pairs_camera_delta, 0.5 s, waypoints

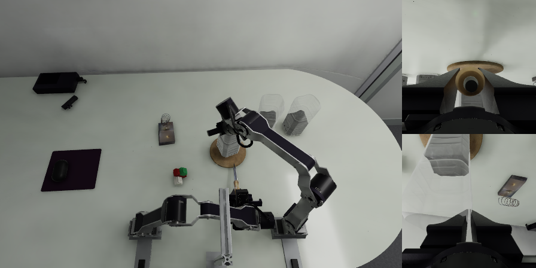R 85 -30 874, -21 -3 98, -93 32 -19, 2. L 155 243 931, 1 -34 94, -100 3 2, 24. Camera 989, -2 -51 -86

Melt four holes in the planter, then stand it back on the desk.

R: position x=+0 y=-8 z=+20 rotation rx=+1.3 ry=+9.9 rz=+14.2 grip=-2 | L: position x=+0 y=+0 z=+0 grip=-24
